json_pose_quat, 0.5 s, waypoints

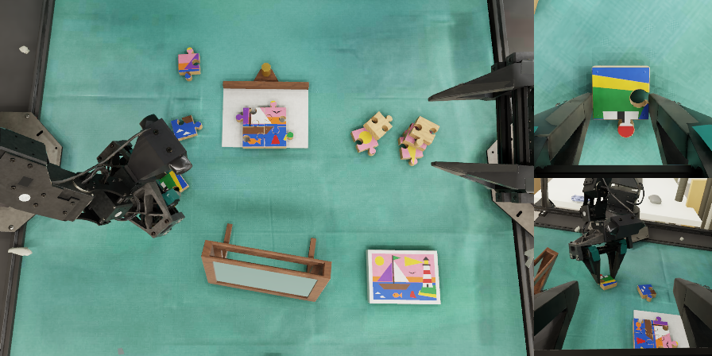R -3 -177 269, -2 100 -5, 99 3 16, 65. L -20 177 20, 23 -30 -92, -78 -62 0, 37. Camera -133 8 664, 19 1 -98, 1 -100 0
{"right": {"position": [-0.003, -0.177, 0.269], "rotation": [0.452, -0.463, -0.556, -0.522], "gripper": 0.065}, "left": {"position": [-0.020, 0.177, 0.020], "rotation": [0.087, 0.883, -0.427, 0.175], "gripper": 0.037}}

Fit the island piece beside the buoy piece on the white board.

{"left": {"position": [-0.014, 0.155, 0.052], "rotation": [0.083, 0.839, -0.515, 0.156], "gripper": 0.025}}
